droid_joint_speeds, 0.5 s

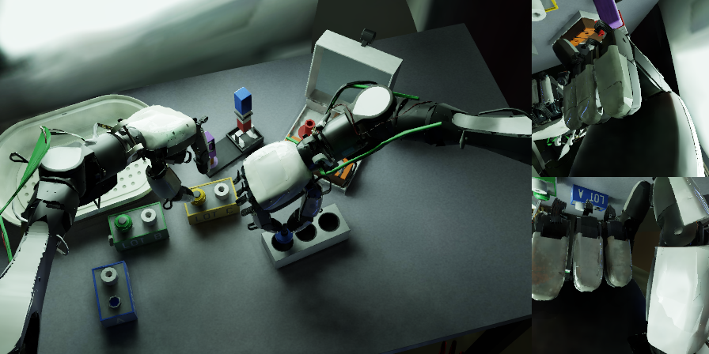R joints -20 -78 83 -99 46 23, 386 -17 74, -67 18 -72, -25 -97 0, 6, tips 42 89 65, 45 57 69, 24 75 5, 38 73 -10, 51 70 -25. L joints 25 -76 101 88 -39 -36, 500 92 99, -55 -55 -63, 71 -70 -1, 38, tips 34 -100 76, 37 -37 79, 22 -73 12, 37 -72 -1, 51 -71 -14. Camera -18 164 1008, 46 -17 -87, -35 -94 0

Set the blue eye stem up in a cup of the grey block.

[0.00, 0.01, -0.01, -0.01, 0.00, 0.01, 1.00, 0.000, 0.000, 0.000, 0.000, 0.000, 0.000, 0.000, 0.000, 0.000, 0.000, 0.000, 0.000, 0.000, 0.000, 0.000, 0.05, -0.02, -0.02, -0.06, 0.07, 0.18, 0.54, 0.000, 0.000, 0.000, 0.000, 0.000, 0.000, 0.000, 0.000, 0.000, 0.000, 0.000, 0.000, 0.000, 0.000, 0.000]
